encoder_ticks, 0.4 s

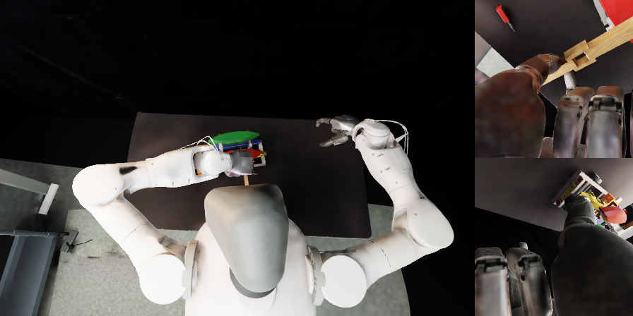R joints 101 -67 -13 81 -87 22 16, 517 -300 222, -6 37 -93, -100 -9 3, 76, tips -53 -55 196, -51 -146 200, -20 -80 98, 0 -81 92, 18 -88 81. L joints 113 -49 -24 120 -117 10 14, 338 21 227, 14 -6 -99, 31 -95 11, 11, tips -38 86 187, -37 110 193, -16 79 100, 3 80 94, 21 85 83. Camera 67 45 1156, 34 1 -94, 4 -100 0
3202,1282,1900,2969,1061,2300,2230,76,-53,-55,196,-51,-146,200,-20,-80,98,0,-81,92,18,-88,81,3331,1493,1771,3417,715,2160,2213,11,-38,86,187,-37,110,193,-16,79,100,3,80,94,21,85,83

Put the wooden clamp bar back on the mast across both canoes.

3202,1282,1900,2969,1061,2300,2230,79,-53,-56,196,-51,-145,200,-20,-80,98,0,-81,92,18,-88,81,3373,1452,1754,3292,643,2106,2348,0,-38,86,187,-37,110,193,-16,79,100,3,80,94,21,85,83
